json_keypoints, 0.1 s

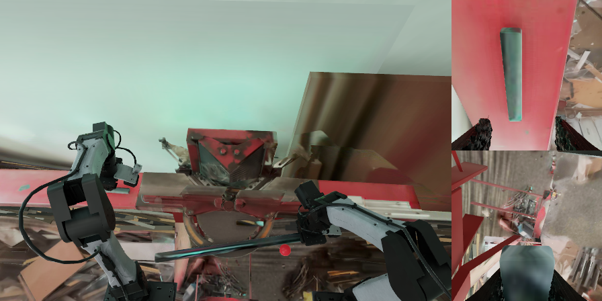R 202 -194 12, -3 7 -100, -98 -19 2, 28. L 329 471 90, -2 25 -97, -100 -2 1, 48. Camera -90 46 922, 57 3 -82, 6 -100 0
{"right": {"points": [205.7, -201.9, 132.0, 225.1, -189.5, 11.8, 178.0, -198.5, 12.8]}, "left": {"points": [330.6, 440.8, 206.5, 294.8, 469.8, 90.7, 362.4, 471.2, 89.9]}}

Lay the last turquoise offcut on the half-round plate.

{"right": {"points": [208.4, -197.7, 122.4, 222.9, -183.3, 2.7, 186.5, -189.7, 3.3]}, "left": {"points": [339.1, 454.1, 195.6, 304.7, 487.2, 80.3, 373.1, 486.7, 80.1]}}
